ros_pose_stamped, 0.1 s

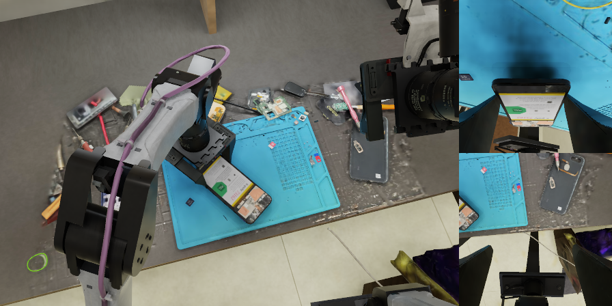R 273 -233 277, 49 2 -87, 2 -100 -1, 87. L 316 35 34, -9 -5 -99, 67 -74 -3, 70. Camera 50 38 809, 36 -5 -93, -13 -99 0
right_pose: {position: {x: 0.2729, y: -0.2325, z: 0.2774}, orientation: {x: -0.967, y: -0.009, z: -0.253, w: 0.007}}
right_gripper: {position: 0.0869}
left_pose: {position: {x: 0.3162, y: 0.0346, z: 0.0340}, orientation: {x: 0.932, y: 0.360, z: -0.052, w: 0.005}}
left_gripper: {position: 0.0696}

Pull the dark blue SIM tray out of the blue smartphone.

right_pose: {position: {x: 0.2670, y: -0.2065, z: 0.2510}, orientation: {x: -0.966, y: 0.014, z: -0.257, w: -0.003}}
left_pose: {position: {x: 0.3170, y: 0.0376, z: 0.0338}, orientation: {x: 0.894, y: 0.444, z: -0.061, w: 0.020}}
left_gripper: {position: 0.0592}
